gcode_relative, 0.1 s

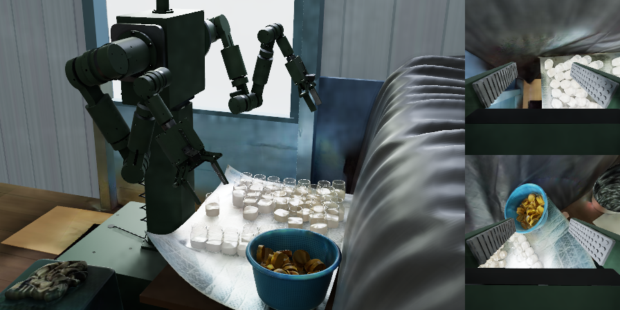R 346 -419 323, 56 2 -83, -51 -78 -36, 85. L 454 406 365, 51 2 -86, -1 -100 -3, 85. Camera 860 -1675 931, -32 88 -34, 94 34 0

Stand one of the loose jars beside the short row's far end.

T2 G91 G1 X3.6 Y-2.7 Z2.8 A0.4 B-0.6 C-1.1 S85.2
